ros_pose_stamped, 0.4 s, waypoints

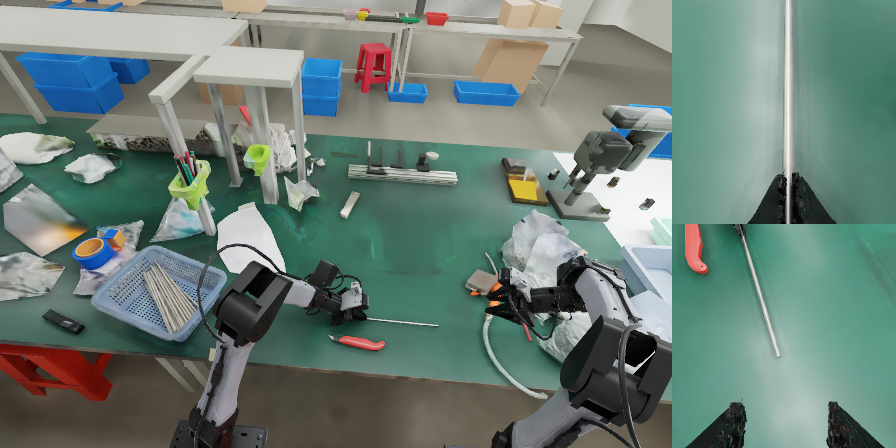R 322 -324 175, 23 71 -66, 95 -31 -1, 40. L 342 -10 13, -2 -83 -56, -100 1 1, 6. Camera -117 62 877, 70 3 -72, 8 -100 3
right_pose: {position: {x: 0.3217, y: -0.3239, z: 0.1752}, orientation: {x: -0.738, y: -0.535, z: -0.330, w: 0.245}}
right_gripper: {position: 0.0399}
left_pose: {position: {x: 0.3419, y: -0.0097, z: 0.0132}, orientation: {x: 0.623, y: -0.627, z: 0.326, w: 0.336}}
left_gripper: {position: 0.0057}

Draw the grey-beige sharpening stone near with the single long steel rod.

right_pose: {position: {x: 0.3215, y: -0.3242, z: 0.1752}, orientation: {x: -0.740, y: -0.534, z: -0.328, w: 0.246}}
right_gripper: {position: 0.0403}
left_pose: {position: {x: 0.4203, y: 0.0226, z: 0.0870}, orientation: {x: 0.679, y: -0.524, z: 0.403, w: 0.320}}
left_gripper: {position: 0.0000}
